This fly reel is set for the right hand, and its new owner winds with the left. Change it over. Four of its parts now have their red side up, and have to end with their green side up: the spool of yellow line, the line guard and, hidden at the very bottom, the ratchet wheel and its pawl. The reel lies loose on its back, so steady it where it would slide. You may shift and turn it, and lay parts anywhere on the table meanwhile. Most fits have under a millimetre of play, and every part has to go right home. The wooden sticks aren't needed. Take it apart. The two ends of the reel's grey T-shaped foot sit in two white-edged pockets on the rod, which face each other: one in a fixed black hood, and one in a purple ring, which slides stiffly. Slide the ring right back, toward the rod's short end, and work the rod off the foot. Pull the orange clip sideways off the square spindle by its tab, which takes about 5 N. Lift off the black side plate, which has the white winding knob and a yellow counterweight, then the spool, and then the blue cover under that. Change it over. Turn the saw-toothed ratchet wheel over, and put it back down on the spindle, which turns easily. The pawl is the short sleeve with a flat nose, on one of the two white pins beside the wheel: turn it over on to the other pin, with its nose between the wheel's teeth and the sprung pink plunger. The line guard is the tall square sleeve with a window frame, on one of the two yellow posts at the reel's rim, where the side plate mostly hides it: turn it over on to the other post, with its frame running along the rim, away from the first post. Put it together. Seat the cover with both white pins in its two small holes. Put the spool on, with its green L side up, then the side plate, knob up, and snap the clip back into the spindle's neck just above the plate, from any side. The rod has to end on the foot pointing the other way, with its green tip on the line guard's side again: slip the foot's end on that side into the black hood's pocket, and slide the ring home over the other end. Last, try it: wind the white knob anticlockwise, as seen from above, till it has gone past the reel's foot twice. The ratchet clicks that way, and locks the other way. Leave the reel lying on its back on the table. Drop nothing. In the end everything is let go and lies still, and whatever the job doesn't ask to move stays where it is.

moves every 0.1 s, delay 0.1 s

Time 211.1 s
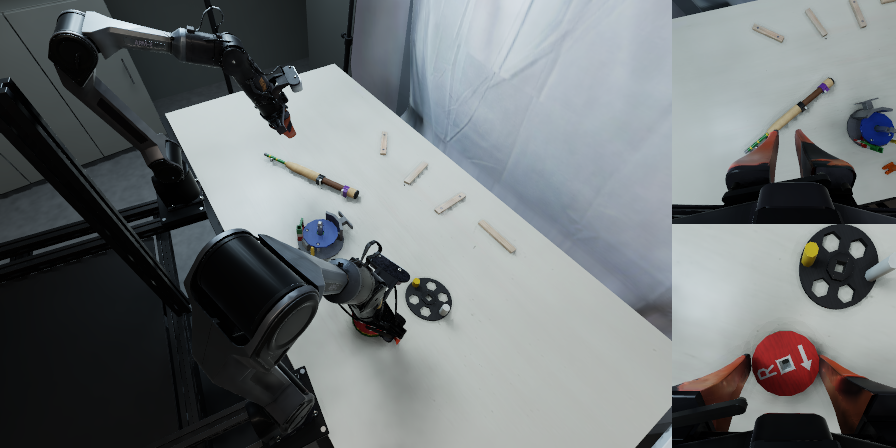C552 R523670321518596519574500432082 L475633427540590515533501406018

R500500500500500500460
R500500500500500500460
R500500500500500500460
R500490500
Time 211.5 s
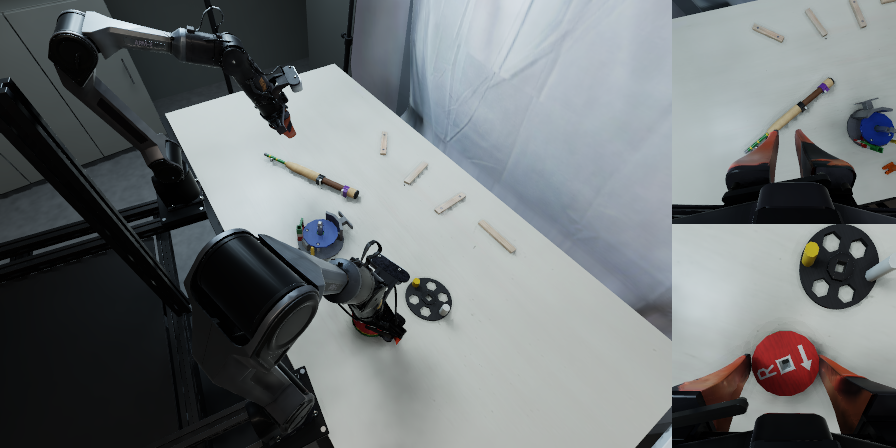C552 R523670321518596519574500432082 L475633427540590515533501406018

R500480500
R501481500
R502486502
R503492503
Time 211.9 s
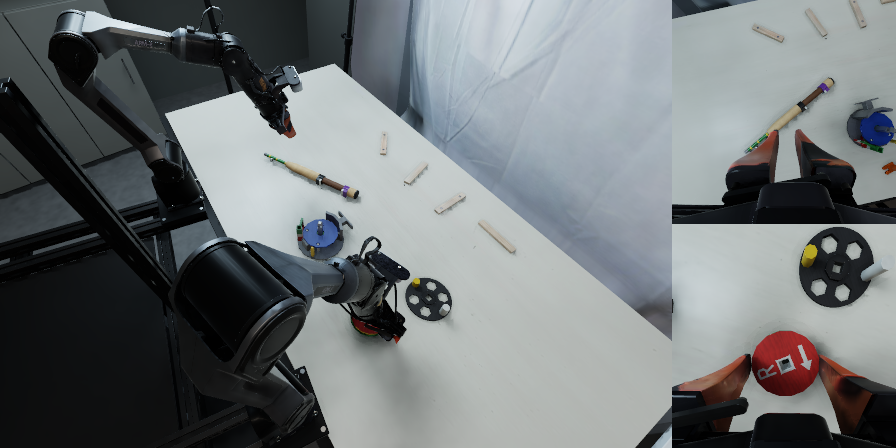C552 R523667320517597518574500433082 L475633427540590515533501406018

R503493503
R503493503
R503493503
R502495503
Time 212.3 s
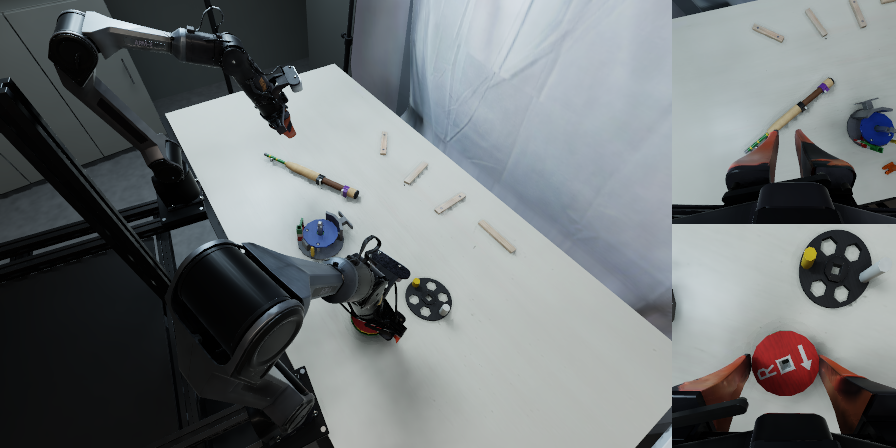C552 R523666320517597519574500433082 L475633427540590515533501406018

R501497501
hold
hold
hold
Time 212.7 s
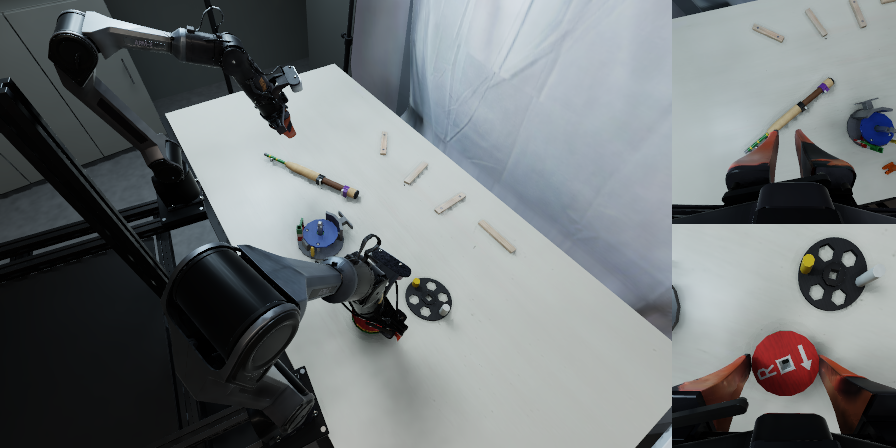C552 R523665321517597519574500433082 L475633427540590515533501406018

hold
R499492508505506502490 L501497489493497498509
R497484516510512504490 L503494478486494496509
R495479521514517507490 L504491470481492494515
R493477523515519508490 L505489466478491494511
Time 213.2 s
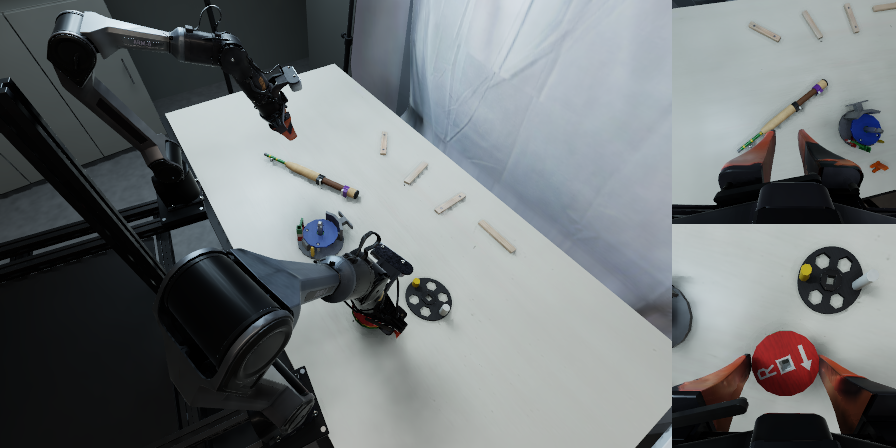C552 R523662323517596524569505428082 L475632423542590509536493407029

R491476524516519510490 L505488465477491494515
R491474525516519510490 L505487464477491494510
R489472526517517511490 L505484464477492494514
R488470526517516512490 L505482463477493495511
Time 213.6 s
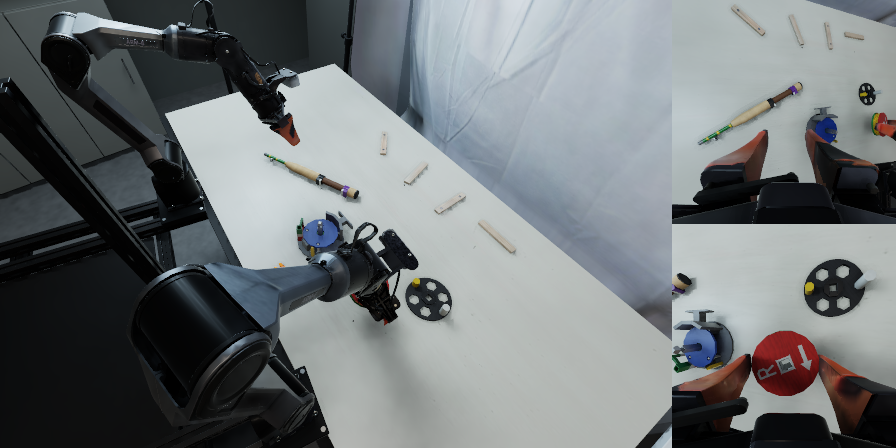C552 R521654331515592537552524418082 L477628413549587493544468416048

R487469526518515513490 L504480463476494495515
R487468525518515513490 L504478463476494495510
R486465525518514514490 L504476463476494495514
R485463525518512514490 L504475463476495496511
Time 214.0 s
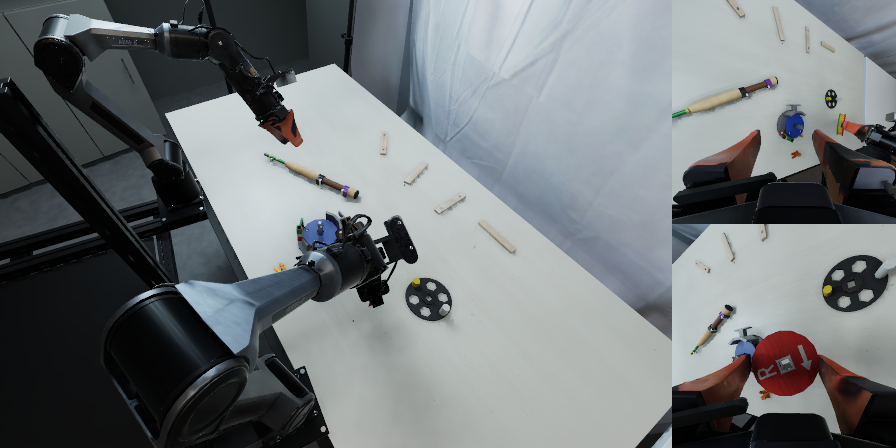C552 R517643339511585552533546418082 L479621402556580476547446430067

R484460524518511515490 L504472464476496496515
R483459524519510515490 L503470465475497496511
R482457523519509516490 L501467466475498496513
R481455522519508516490 L500466466475498496509
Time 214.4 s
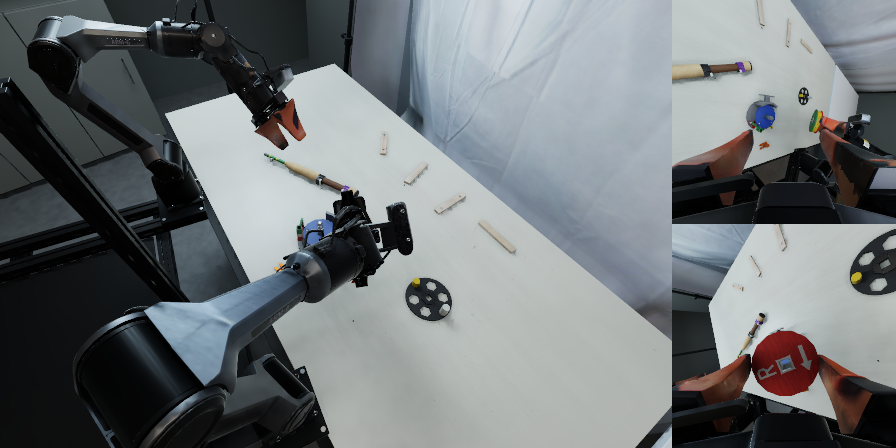C552 R513630347506574567515565426082 L481612391562568460548428450086

R479452519519506517490 L500464467475498496510
R478450517520505517490 L499463468475499496506
R477449516520504518490 L497461469475500496500
R477448515520503518490 L496459471475501496500
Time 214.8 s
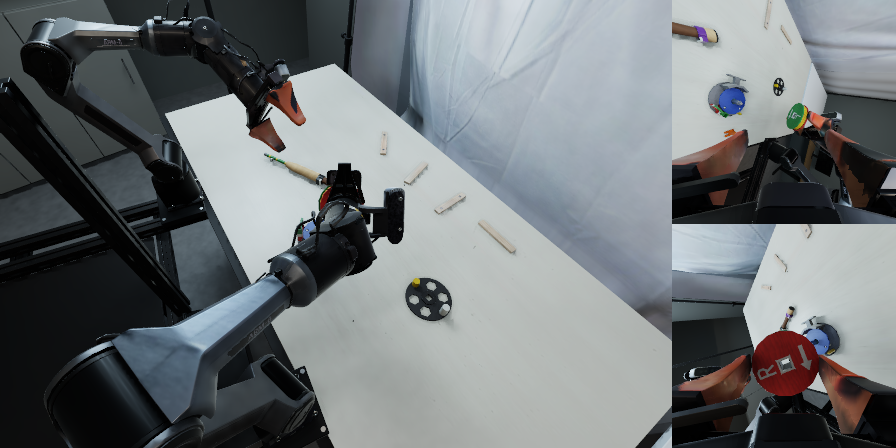C552 R506615353500559581497580441082 L482601382567552447545415473098

R476446512519501518490 L494457472475502496500
R474444509519500518490 L493456474475503496500
R473442505519499518490 L491455475475504496500
R472441502520498518490 L490454476475504495500
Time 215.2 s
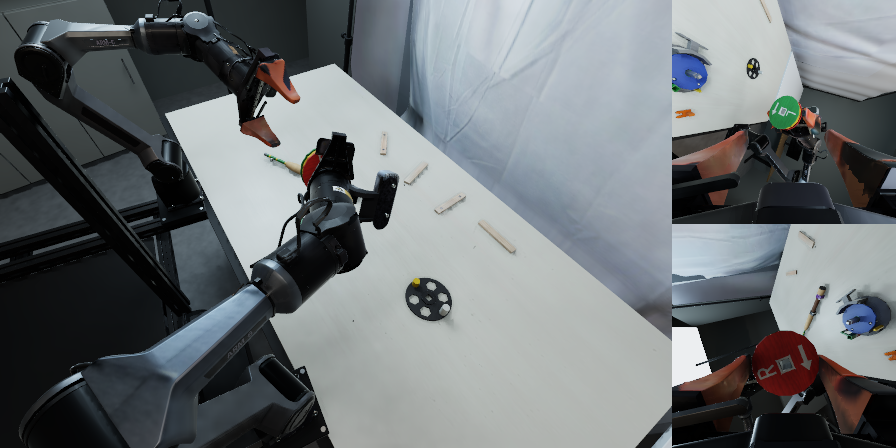C552 R499598356492541591480589459082 L481588374569533436540409497098

R477452500516497515490 L495465477481503496500
R483465500512497511490 L500477480487503498500
R488476500508498508490 L504487484492502499500
R491481500506498506490 L507492489495500499500
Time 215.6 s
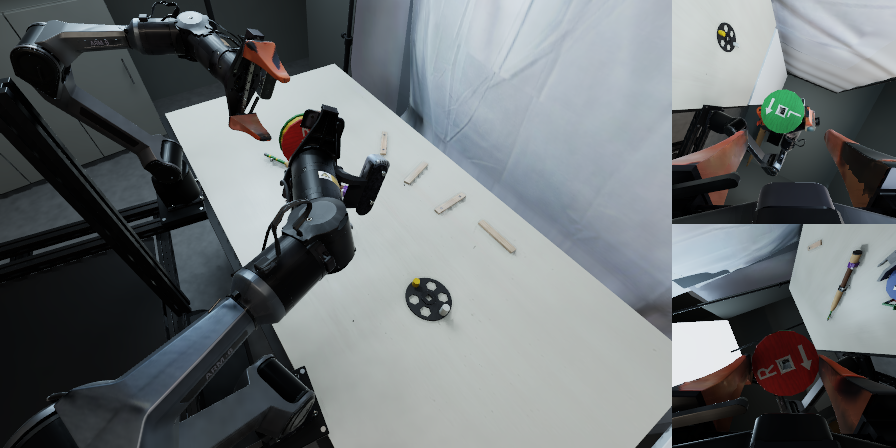C552 R492584356486524596468591473082 L479578367568517428537408513098

R493484500505499505490 L508495492496500500500
R494485500505499505490 L508497494497500500500
R494487500505499504490 L508498494497500501500
R494487500505499504490 L508498494497500501500
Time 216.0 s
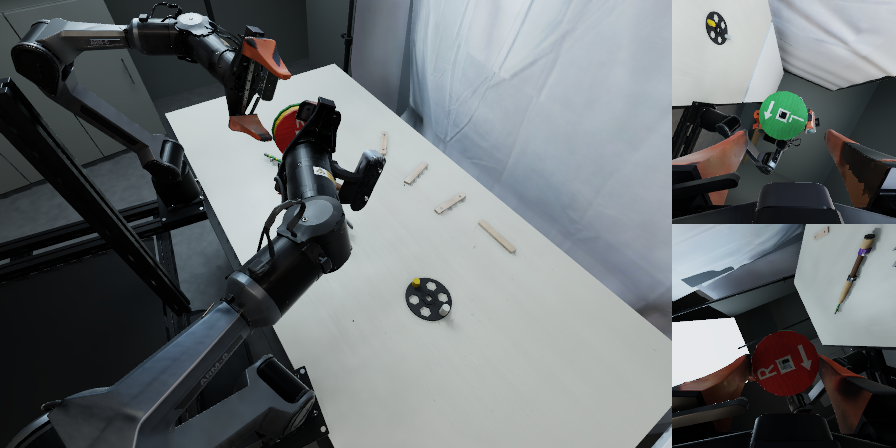C552 R490580356485519597464591477082 L480575364567513427535408516098

R495487500504499504490 L508498494497500501500
R496489500504499503490 L508499495497500501500
R497491500503499503490 L506500497
R498494500502499502490 L505501498
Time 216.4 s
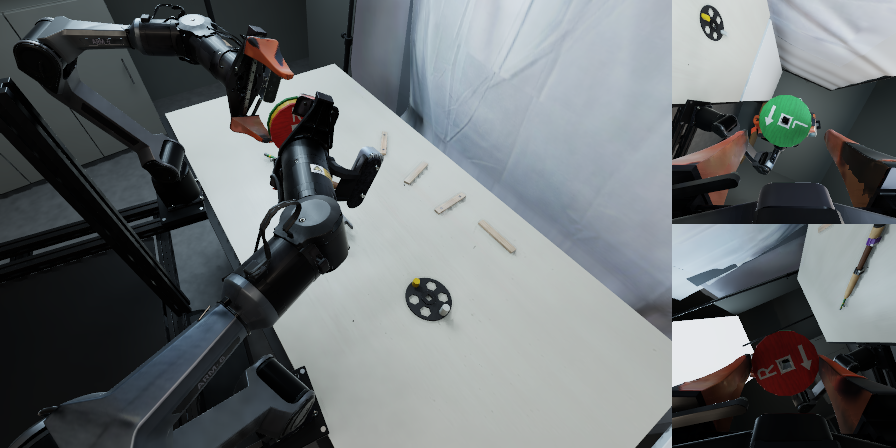C552 R489577356484516597462590479082 L481574363567512427535408518098

R498495500 L504501499
R498496500 L504501499
R499496501 L504502500
R499497501 L504501500
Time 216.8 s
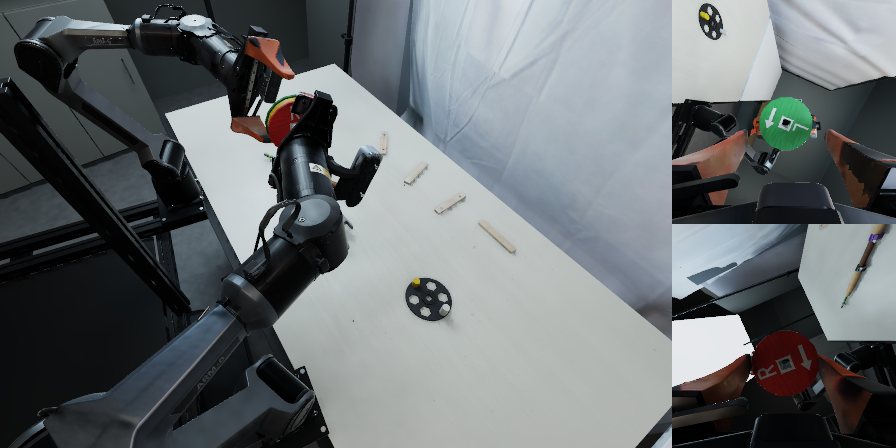C552 R489576356483515597462590479082 L482574362567512427536408518098

R499498500 L502501500
hold
hold
hold
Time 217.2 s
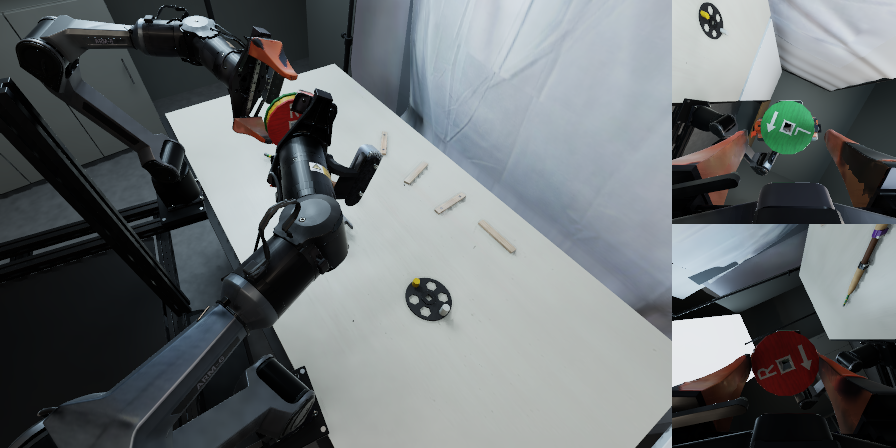C552 R488576356482514597461590480082 L482574362567511427536409519098

hold
L503500496
L506501493
L509500492
L509500493500500501500
L507500494
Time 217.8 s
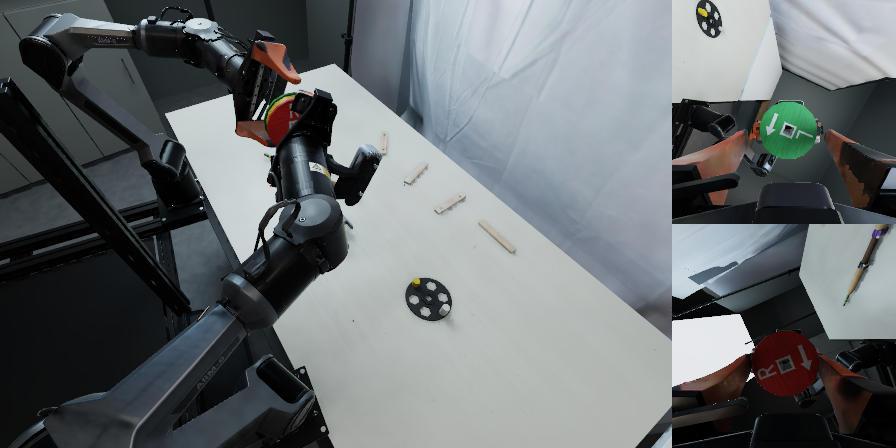C552 R488576356482514597461590480082 L484575360567512427536409519098

L506500494
L506501494
L507501495
L506500496
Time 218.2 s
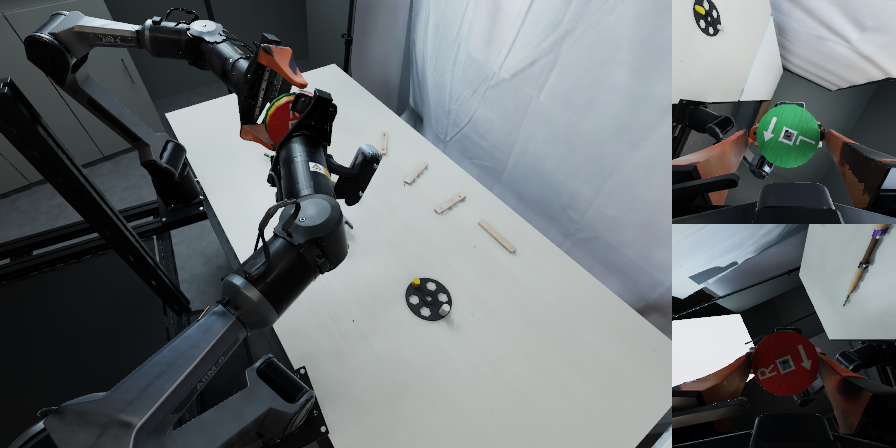C552 R488576356482514597461590480082 L486575358567512427537409518098

L503500498
hold
hold
hold
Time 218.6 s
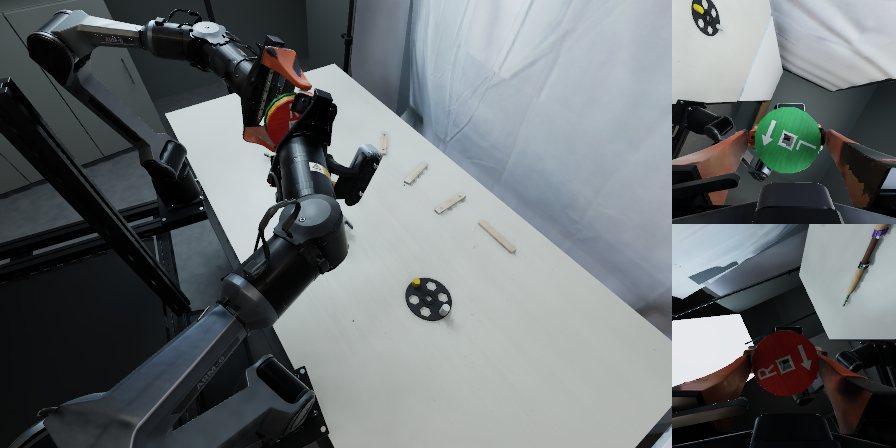C552 R488576356482514597461590480082 L487575357567512427537409519098

L500500500500499500460
L500499500500499500460
L500500500500500500460
L500500500500500500460
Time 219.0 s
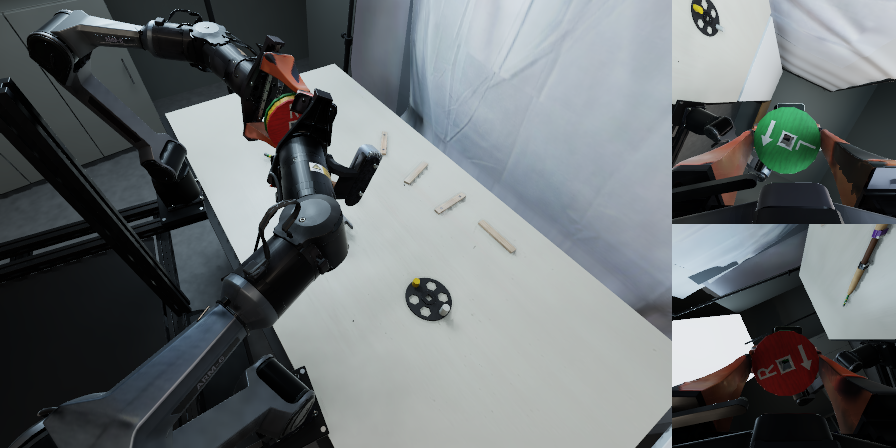C552 R488576356482514597461590480082 L488575357567512427537409519082

L500500500500500500460
L500500500500500500460
hold
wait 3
R500500500500500500519
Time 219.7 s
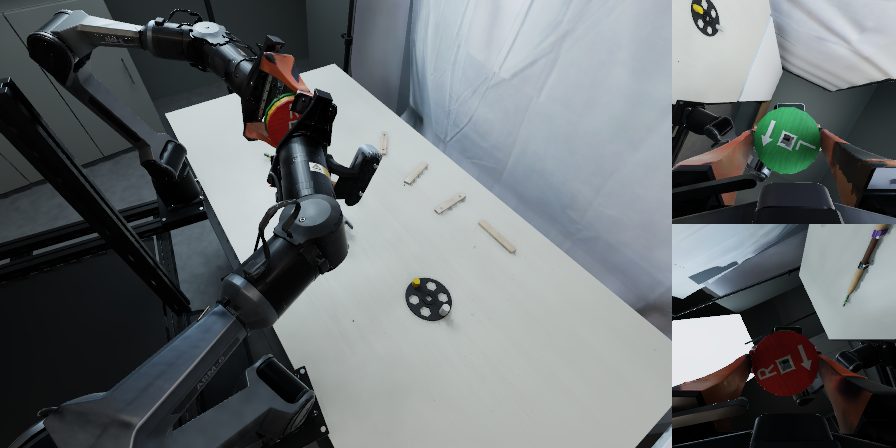C552 R488576356482514597461590480082 L488575357567512427537409519081

R500500500500500500519
R500500500500500500516
hold
hold
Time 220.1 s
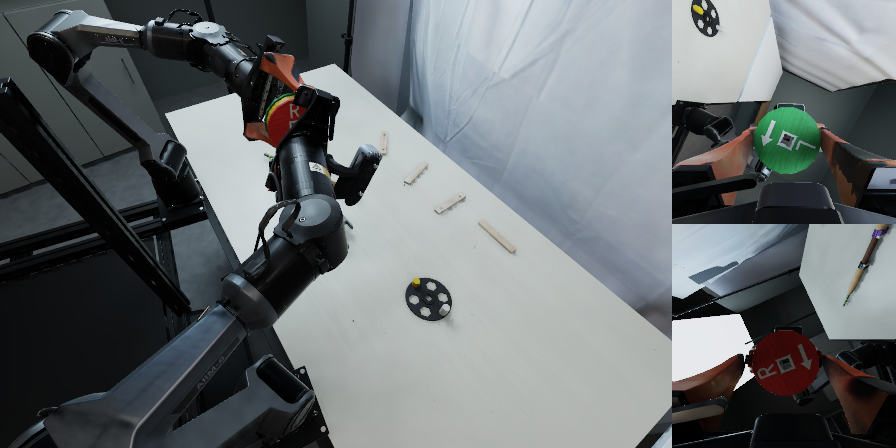C552 R488576356482514597461590480099 L488575357567512427537409519081

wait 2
R503498486 L495499506
R505497471 L490498511
R512510479495501497491 L491511507505502503490
R517525494489500495491 L493523499510504505490
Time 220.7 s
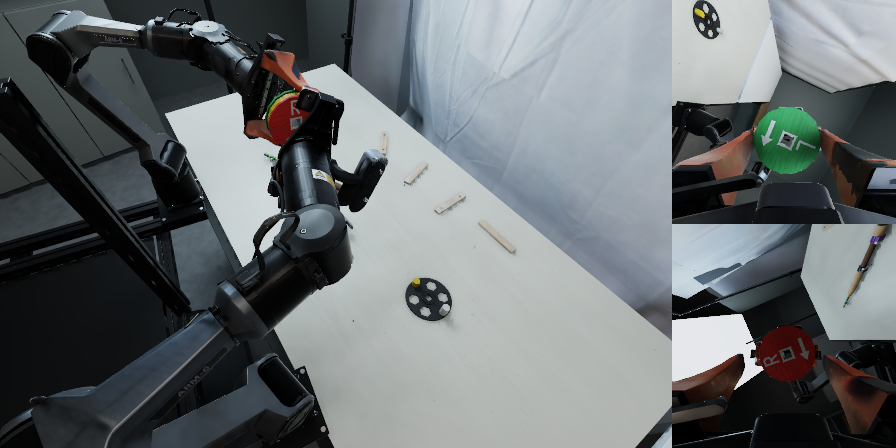C552 R490574351483513598462591481097 L488575359568512428537409519081

R523534505486502494500 L495530494513506506490
R530539508484502492491 L497535493515506507490
R532540508483502491491 L499538492515507508490
R532537508484503491495 L499535493514506508490
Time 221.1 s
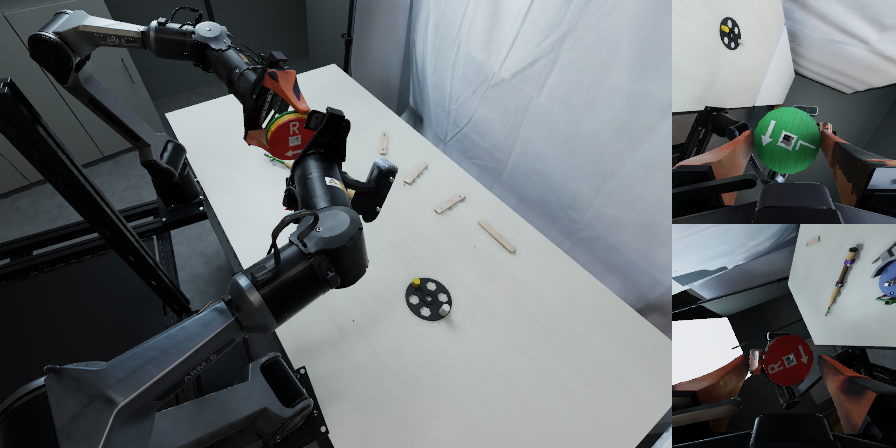C552 R494583351483527595469590469085 L487584358564526428543410505081

R532538506484503491490 L499534495515506507490
R533540506484502490490 L499535496516506507490
R530538505485501490495 L499533497515506506490
R530539503484500490490 L499534499515506506490
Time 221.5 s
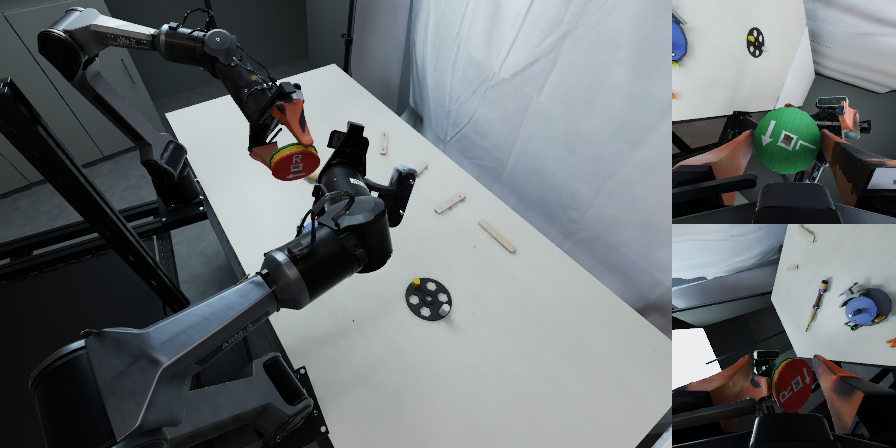C552 R504594353488544589477586454073 L487596356556543429550414488081

R530540501484499490491 L499534501516506506490
R528536500485498490500 L499531502515506505490
R528537499485497490490 L498531503516506505490
R529538498484497489490 L498532504517506505490
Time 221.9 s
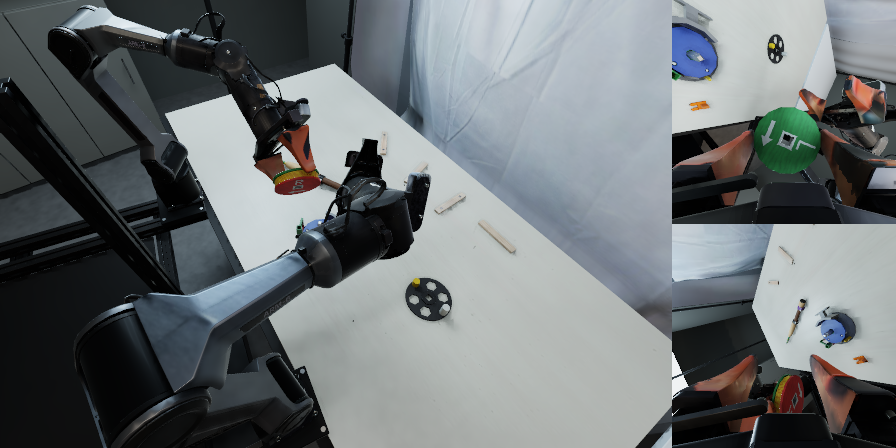C552 R512606353491559580485579440062 L487606356549557434554421471081

R526535497485497490495 L498529504515505505490
R527536496485496490491 L499530505516506504490
R528538495484495489491 L499531507517506504490
R525535496486495490495 L500527507516505503490
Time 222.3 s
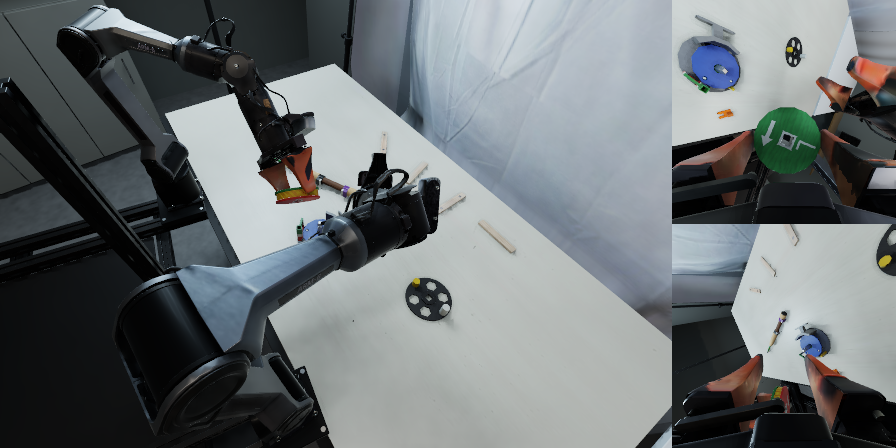C552 R519617352494572569496569428049 L486616357541570442555430454081

R526536494486494490490 L501527509517505503490
R527537493485493489491 L502527511518506502490
R524532493487494490500 L503522510515505501490
R525533492486493490495 L504523511517505501490
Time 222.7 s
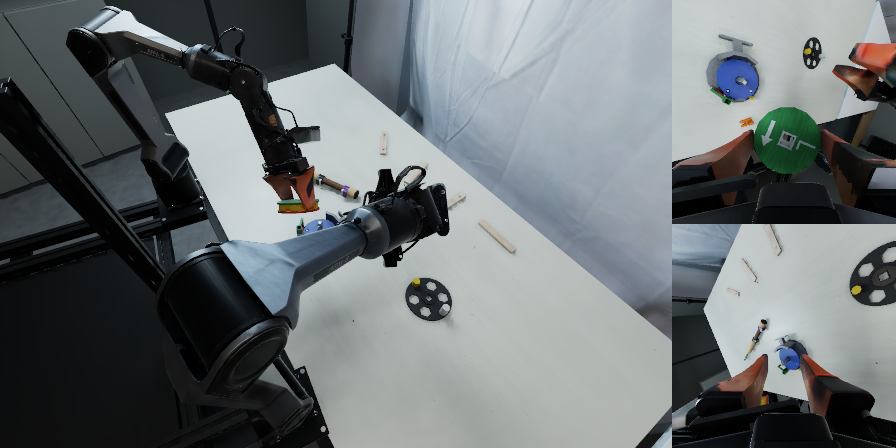C552 R526628351496582557508557418038 L486625359534581453554442439081

R526535491485491490495 L505524512518506501490
R523529493487492491500 L505519511515505500490
R524531491486491491500 L505519513516505499490
R525534490485489490500 L507520514518506499490
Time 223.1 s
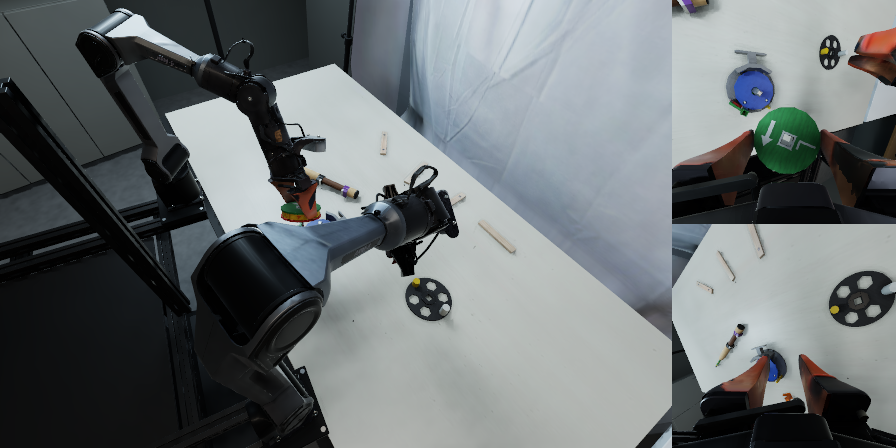C552 R532638348499589545520544412034 L486633362529589465550455426081

R522528492488491491500 L507516512515505499490
R523530491487490491500 L510516513517506498490
R525532490486488491500 L511516513518507497490
R521526492489490492500 L510511510514505497490
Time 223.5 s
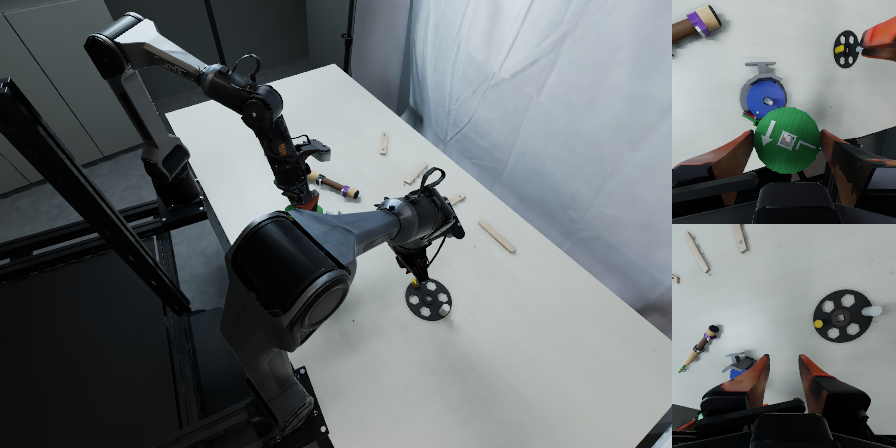C552 R538647345502595532533530410034 L487639365527594479543469416081

R521527491488488492500 L511511511515506496490
R521527491488488492500 L513510511516507496490
R519525492489489493500 L512509510514506496490
R517523493490490494500 L512507509513506496490
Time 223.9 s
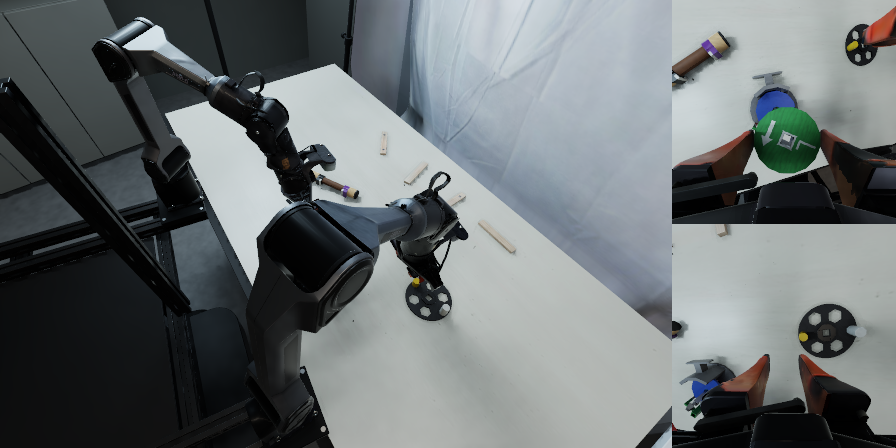C552 R543655343505598520545516412034 L490644368527596492536483408081

R516519494492490495500 L511505508511505496490
R515517495493491495500 L511504506510505496490
R513515495494492495500 L510503505509504496490
R511513496495494496500 L509502505507503496490
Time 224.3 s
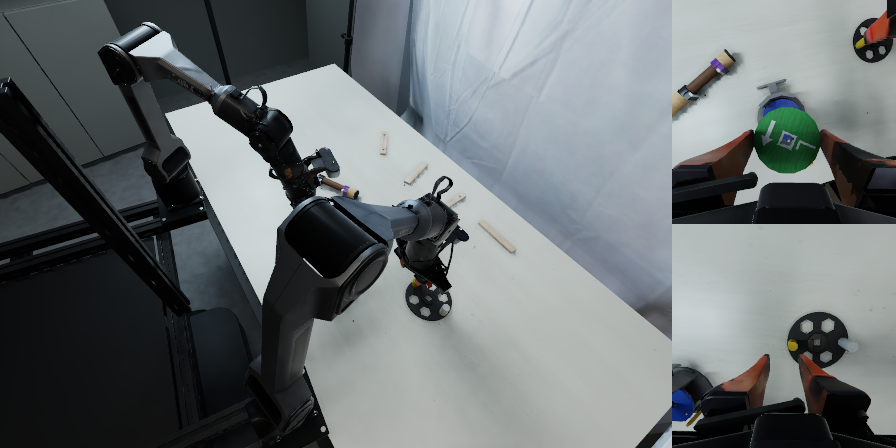C552 R547661341508599513554506416034 L492646370529596502529493405081

R510512497495495496500 L508501504506502497490
R508509498497496497500 L507500503504502497490
R506506499498498498500 L506502503504502497490
R505504500 L506504503504502497490
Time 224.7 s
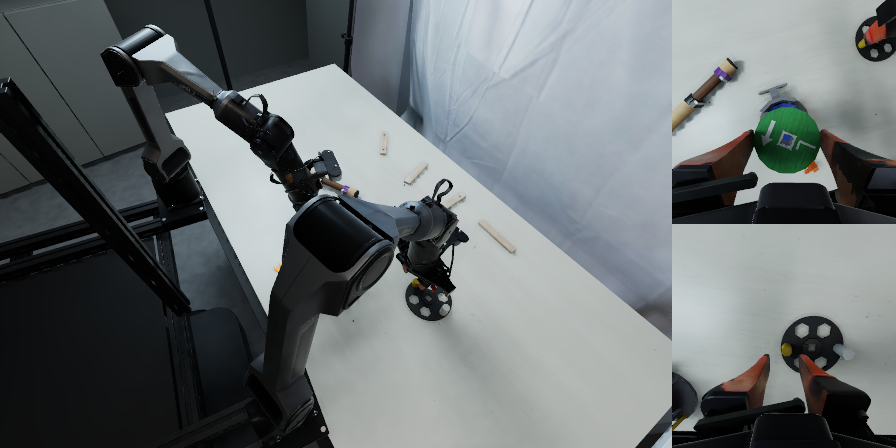C552 R549663340510599509558502419034 L493647370531595506526497404081

R504504500 L506506503504502498490
R504504499 L504506504503501498490
R504504499 L502504504
R503503499 L502502503
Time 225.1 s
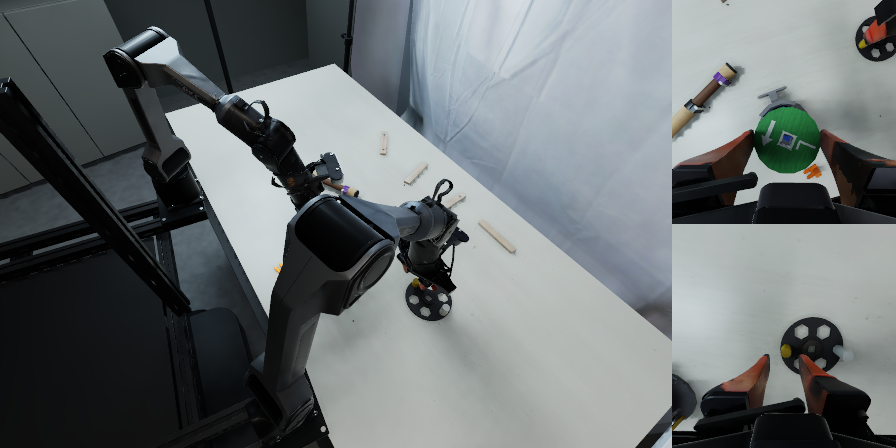C552 R549664340510599509559501419034 L495649371532594507525499403081

R502502500 L501501503
L501501503
L501501503
L501500502
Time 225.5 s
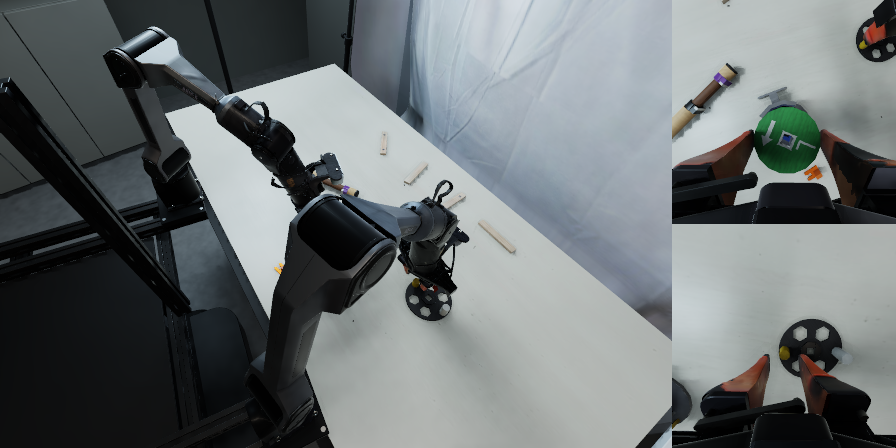C552 R550664340511599508559500419034 L495649371533594508525500403081

hold
hold
hold
L500503499500499501490
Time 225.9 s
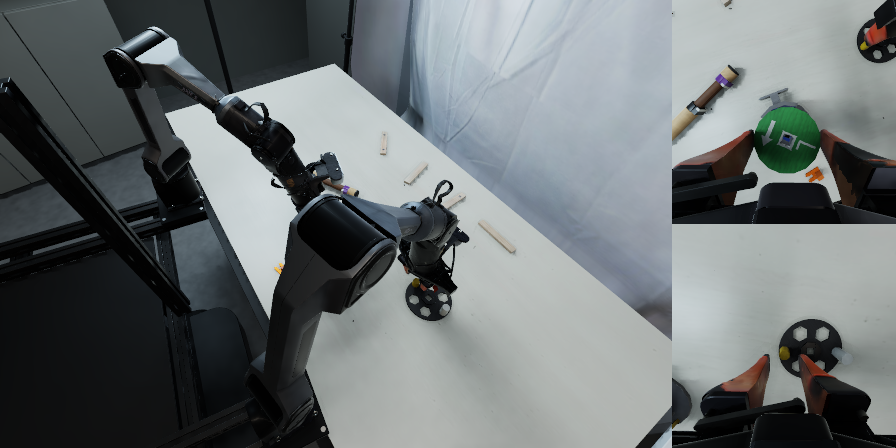C552 R550664340511599508559500419034 L495649371533594509525500403081

L500505498
L499506499500499502490
L499506500
L499506500
L499506500
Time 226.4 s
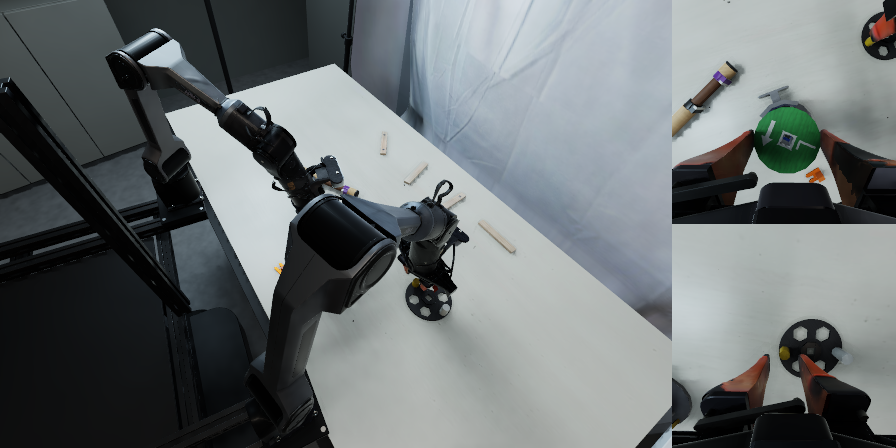C552 R550664340511599508559500419034 L495651371532594509525501403081

L500507500
L500508500
L500509500
L499510500
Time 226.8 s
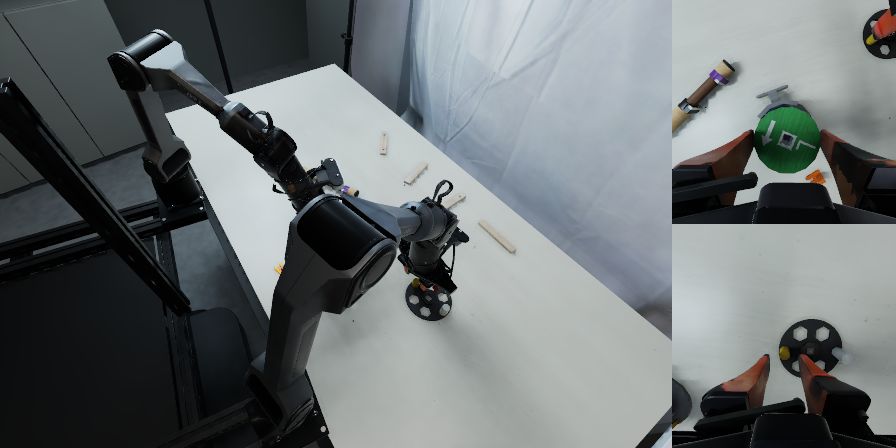C552 R550664340511599508559500419034 L495653371532594509525500403081

L499510500
L499508501
L499508501
L499509501
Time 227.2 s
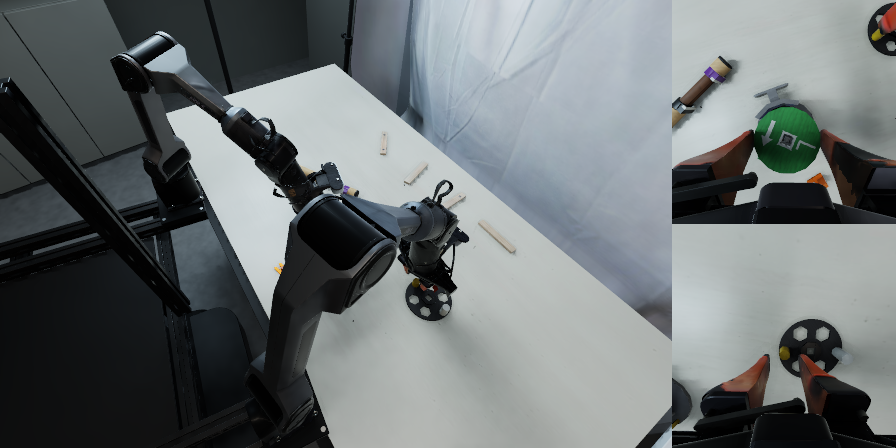C552 R550664340511599508559500419034 L495656371532594509526500403081

L499509500
L500509500
L500509500
L500508500
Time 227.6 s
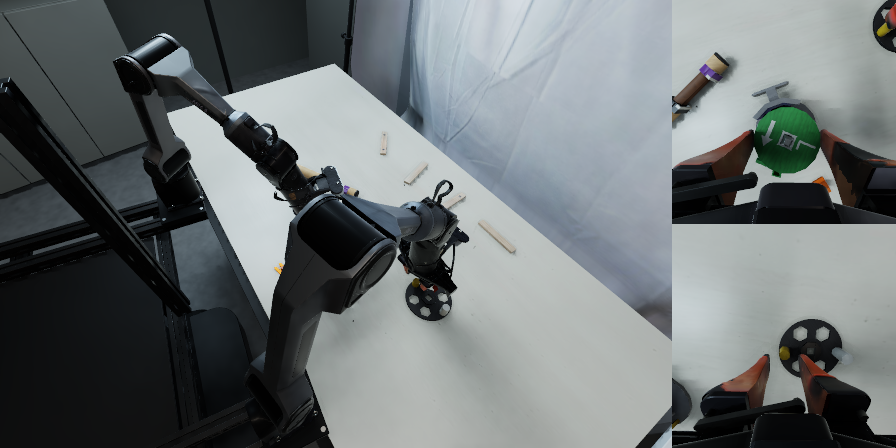C552 R550664340511599508559500419034 L495658371532594509526501403081

L500508500
L500508500
L501508500
L501505500
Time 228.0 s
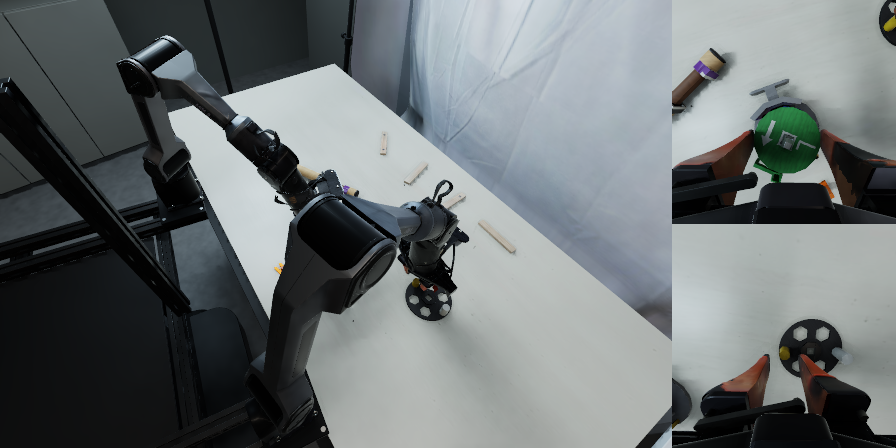C552 R550664340511599508559500419034 L495661371532594509526501403081

L500503500
L500502500
L500503500
L500503500
L500503500
L500502500
L500500500
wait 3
R500506500
R500512500499499500500
R500519500 L500501500500500500514
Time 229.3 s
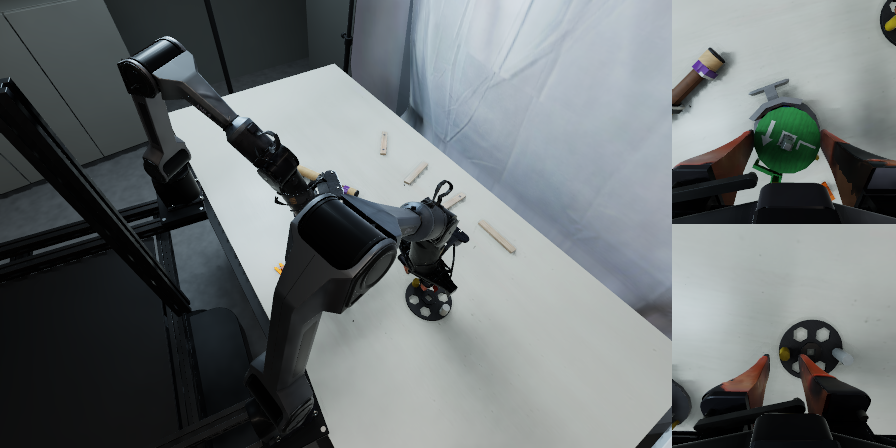C552 R550665340511599509559500419034 L495661371532594509526501403081

R498523499 L500501500500500500514
R498517499 L500488501500500500511
R499509499 L499473501
R500503499 L498461508500501501496
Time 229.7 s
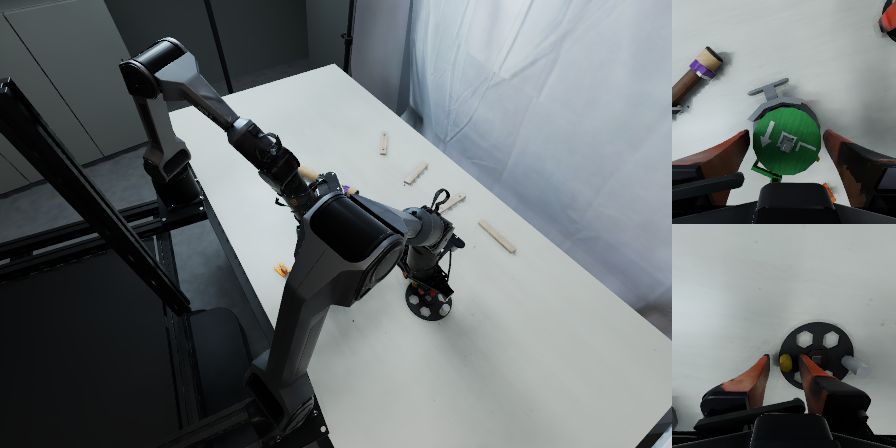C552 R550671340511599508560500420034 L495661371532594509525501403094

R499502498 L497453515500503502500
R499501498 L496455518500504503500
R499501498 L495470528500507505487
R499501498 L493483536500510506487
